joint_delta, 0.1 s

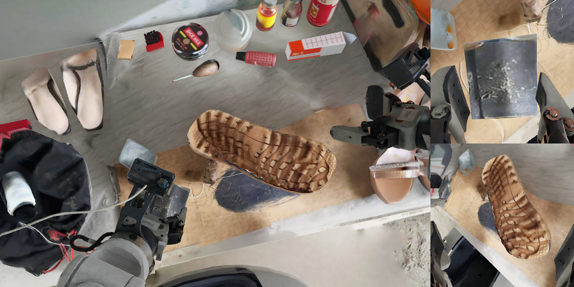R joints -107 -50 111 -118 -8 -17 71, 374 -239 217, 48 71 -51, 52 -70 -48, 107. L joints 116 -82 -65 -122 89 -8 -54, 309 66 76, 54 -37 -75, -53 -85 3, 66. Camera 166 3 956, 26 -5 -96, -17 -99 0

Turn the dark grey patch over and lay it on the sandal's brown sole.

R547530435545555504493499 L519546481484476455604460
